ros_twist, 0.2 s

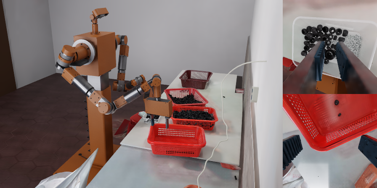R 549 -266 189, 9 2 -100, 97 -21 8, 88. L 372 151 87, 20 27 -94, 23 -95 -22, 17. Camera 954 -1673 916, -33 88 -34, 94 35 0

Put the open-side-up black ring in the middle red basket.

right_twist: {linear: {x: 0.000, y: 0.000, z: 0.000}, angular: {x: 0.00, y: 0.00, z: 0.00}}
right_gripper: {position: 0.088}
left_twist: {linear: {x: 0.176, y: 0.039, z: 0.113}, angular: {x: -0.11, y: -0.01, z: -0.13}}
left_gripper: {position: 0.012}
